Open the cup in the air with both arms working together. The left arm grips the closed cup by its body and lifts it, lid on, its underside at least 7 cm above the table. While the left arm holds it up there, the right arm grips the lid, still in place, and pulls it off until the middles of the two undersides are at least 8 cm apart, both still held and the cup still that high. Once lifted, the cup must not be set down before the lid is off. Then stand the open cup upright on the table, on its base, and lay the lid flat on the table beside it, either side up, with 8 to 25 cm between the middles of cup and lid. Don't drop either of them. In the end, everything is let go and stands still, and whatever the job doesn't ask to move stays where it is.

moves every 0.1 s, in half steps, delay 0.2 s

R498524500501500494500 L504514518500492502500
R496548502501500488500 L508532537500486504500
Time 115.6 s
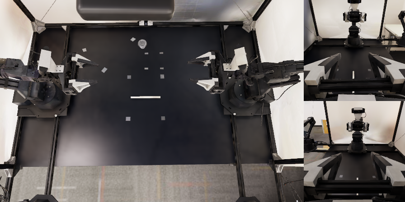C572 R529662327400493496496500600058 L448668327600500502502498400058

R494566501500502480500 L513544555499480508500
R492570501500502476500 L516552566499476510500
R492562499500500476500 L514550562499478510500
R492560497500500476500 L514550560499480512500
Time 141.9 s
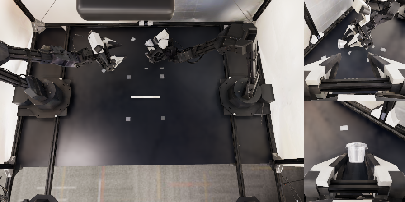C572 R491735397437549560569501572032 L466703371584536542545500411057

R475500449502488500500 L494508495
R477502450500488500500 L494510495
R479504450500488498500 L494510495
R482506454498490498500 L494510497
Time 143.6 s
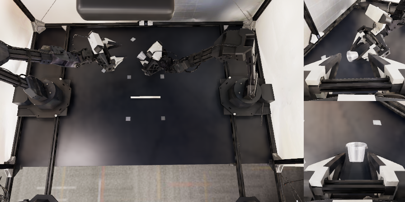C572 R484736382430550551560501580055 L465704371583536542545500411057

R499500494 L496506498
R500502496 L498506500
L498506498
R515492485502496498500 L496506498
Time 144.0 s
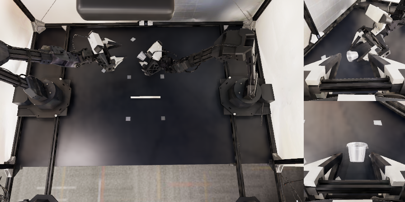C572 R483736382429550551559501581057 L465704371583536542545500411057

R529484473502494500500 L498506498
R540468458502490502500 L498506498
R545460446502484502500 L496506498
R541464446502484502500 L496506498
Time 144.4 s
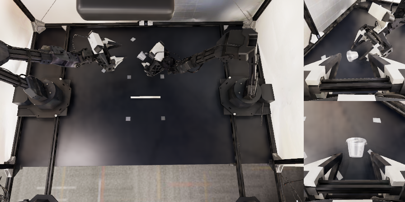C572 R488734379429550549557500582057 L465704371583536542545500411057

R542468444502484502500 L498506500
R544466440502482502500 L496506498
R547466434502480502500 L498506500
R533478453502486500500 L498506500
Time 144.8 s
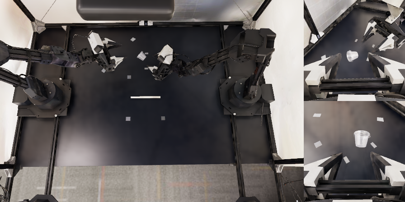C572 R496727369423548542549501587057 L465704371583536542545500411057

R531482451502484500500 L498506498
R536478443502482500500 L498506498
R543474432502478500500 L498506498
R529486451502484500500 L498506498
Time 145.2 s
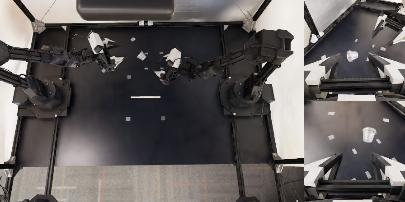C572 R502722361419546536541501591057 L465704371583536542545500411057

R529488451500482500500 L498506500
R536486443500480498500 L498504498
R536484439500478498500 L498504498
R535484433500476498500 L498506498
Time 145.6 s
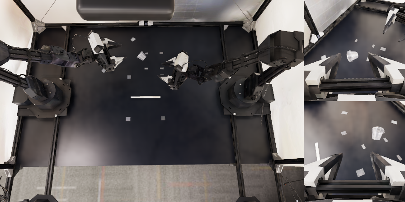C572 R507717352415545527530501595057 L465704371583536542545499411057

R535486431500474498500 L498506498
R527494448500480498500 L498506498
R521498452500482496500 L498506498
R520502456500482496500 L498504498
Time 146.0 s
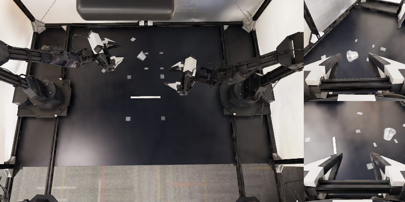C572 R512712341411543515517500599057 L465704371583536542545499411057

R518500456500482496500 L498506498
R516506461500484496500 L498506498
R511508469500488496500 L498506498
R511510473501490494500 L498506498
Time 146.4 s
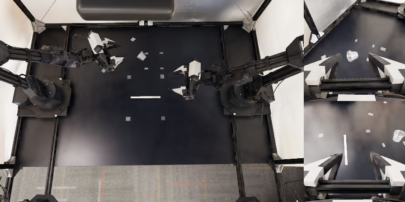C572 R515709335410543507508500600057 L465704371583536542545499411057

R508510477501492494500 L498506498
R508512483501494494500 L498504498
R506514484500494496500 L498506498
R506512482500494496500 L498506498
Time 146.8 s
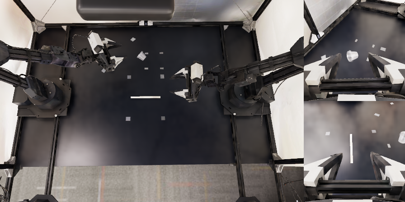C572 R516708331410543503503500600057 L465704371583536542545499411057

R506512478500492496500 L498506498
R504512482500494496500 L498506498
R503514490 L498504498
R503514494 L498506498
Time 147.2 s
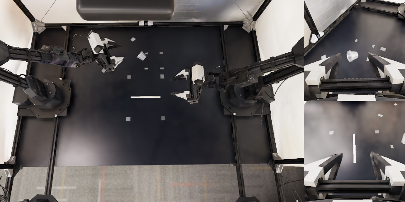C572 R517708329410543500500500600057 L465704371583536542545499411057

R502514496
R502516496
R502514496
R502516496
R502516496
R502516496
R502516496
R502516496
R502516496
R502516496
R502516496
R502516496 L502502500
R500514496 L504504504494496501500
R502516496 L513506507486494501500
R502516496 L521506512478492500500
R502516496 L532504517474490499500
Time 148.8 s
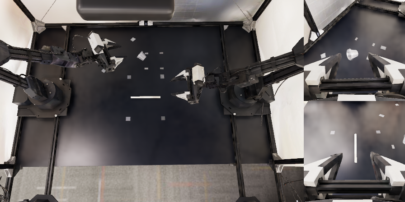C572 R517708329410543500500500600057 L465706371582539542547496412057

R502516496 L536506522470486503500
R500516496 L540508526463482505500
R502516496 L544510526457478504500
R502516496 L546512527453474504500
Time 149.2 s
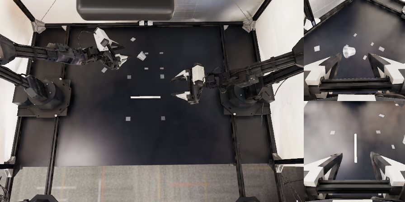C572 R517708329410543500499500600057 L470709374578549539554479419057

R500516496 L543514528451470505500
R502518496501498494500 L544514526449468507500
R500516496 L544512526447464507500
R500514496 L540510526447458509500
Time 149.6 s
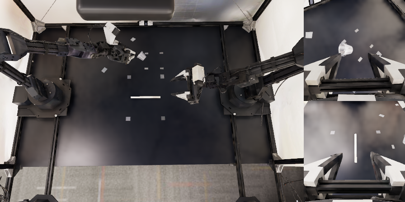C572 R517708329410543500499500600057 L477715377568564534569458440057

R502516498 L536508528449456511500
R500516498 L532506527452454513500
R500514498 L528504525452452515500
R500514498 L524500522454450516500
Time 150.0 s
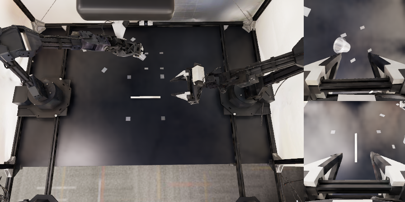C572 R517708328410543499499500600057 L483720379555580525584449480057

R500514498 L520496520456448516500
R500514498 L514494517460448516500
R500514498 L513490515464448519500
R500514500 L509488515468450519500
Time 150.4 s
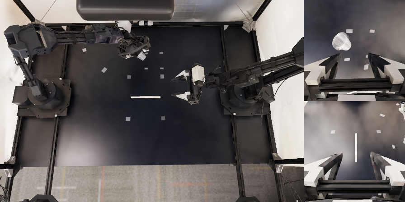C572 R517708328410543499499500600057 L486723380538592514589460523057

R500512500 L505484513472452519500
R500510498 L501482512474454520500
R500510498 L501478510478456518500
R500510500 L499476510482460516500
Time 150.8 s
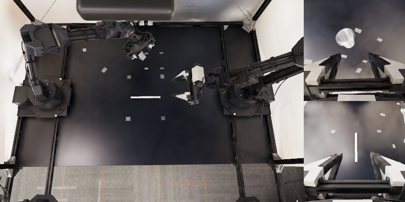C572 R517709328410544499499500600057 L487725380521598504581480556057

R500510500 L497474510487466515500
R500510498 L495474510489470513500
R500510500 L495474510491476509500
R500510500 L497474512495482508500
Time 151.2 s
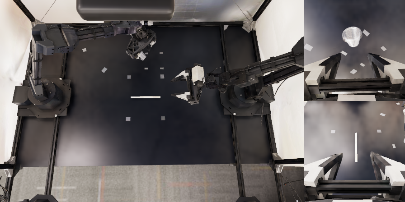C572 R517709328410544499499500600057 L487725380509600497567496574057

R500512498 L499474512498488504500
R500510500 L499476512500492500500
R500512500 L501474512
R500510500 L501474512
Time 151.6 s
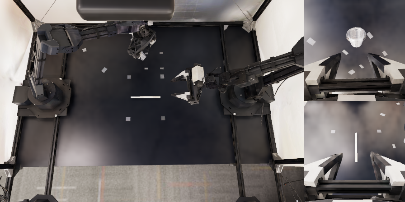C572 R517709328410544499499500600057 L486725380505600494561502579057

R500510500 L501476512
R500512498 L501474512
R500512500 L501474512
R500510500 L501478512
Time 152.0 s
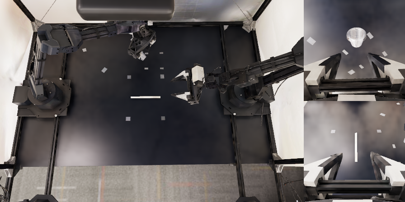C572 R517709328410544499499500600057 L486725380505600494561502579057

R500510500 L501482508
R500510500 L502484504
R500510498 L502486502
R500510498 L502486502
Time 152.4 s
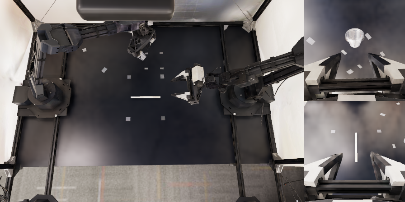C572 R517709328410544499499500600057 L486724381505600494560502580057

R500508500 L500488500
R500510498 L502486502
R500510500 L500488500
R500510500 L502486500
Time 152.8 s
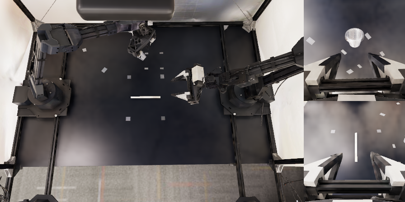C572 R517709328410544499499500600057 L486724381505600494560502580057

R500510498 L502488500
R500510500 L502486500
R500510500 L502488500
R500510500 L502486500
R500510498 L502490500
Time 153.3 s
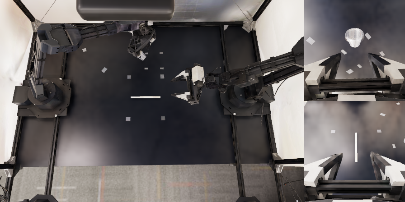C572 R517709328410544499499500600057 L486724381505600494560502580057

R500510498 L500494502
R500510500
R500510498
R500510500
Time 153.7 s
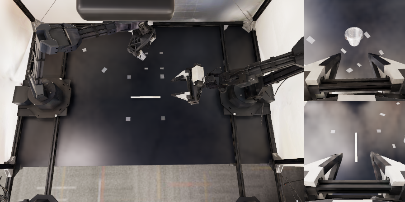C572 R517709328410544499499500600057 L487722381506600494560501580057

R500510500
R500510500
R500510500 L500504502
R500510498 L500508500
R500510500 L498520500
R500510500 L496532498
R500510500 L492546497
R500510500 L490556497
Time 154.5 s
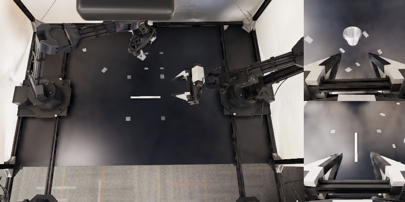C572 R517709328410544499499500600057 L487723382508600495560499580057

R500510498 L490560495
R500510500 L488562495497500506500
R500510500 L487560493495500508500
R500510498 L487554493495500508500
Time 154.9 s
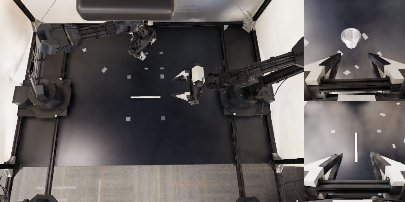C572 R517709328410544499499500600057 L488727382510599497559497580057

R500510500 L486552495497500508500
R500510500 L486552495497500508500
R500510498 L487548493497500508500
R500510498 L486544495495500508500
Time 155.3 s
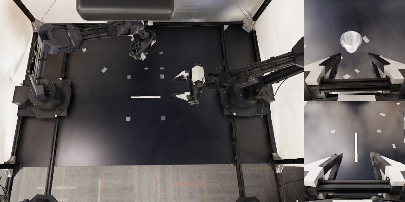C572 R517709328410544499499500600057 L488731382509600497559497580057

R500512500 L487544493495500508500
R500510500 L487542493495500506500
R500510500 L487536493495500506500
R500510498 L487534493495500508500
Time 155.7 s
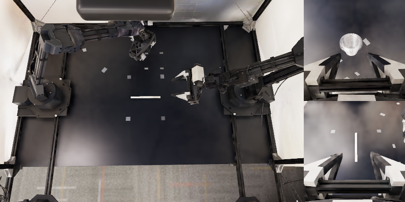C572 R517709328410544499499500600057 L488733382509600497559497581057

R500510500 L487530493495500508500
R500510500 L486528495497500506500
R500510500 L487530493497502506500
R500510498 L488528495497502506500
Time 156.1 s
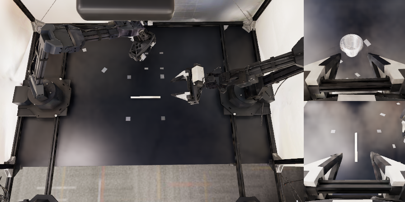C572 R517709328410544499499500600057 L487734382509600496559498581057

R500510498 L489526493495500506500
R500510498 L489526493495500508500
R500510498 L489526493495500508500
R500510498 L488526495497500506500
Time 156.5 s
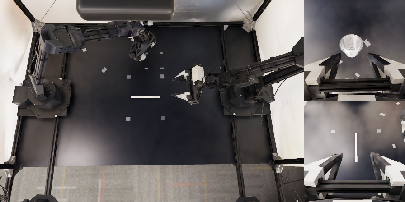C572 R517709328410544499499500600057 L487734382509600496559498581057

R500510498 L490524495
R500510498 L492524495
R500510500 L490526495497502506500
R500510498 L488526495497502506500
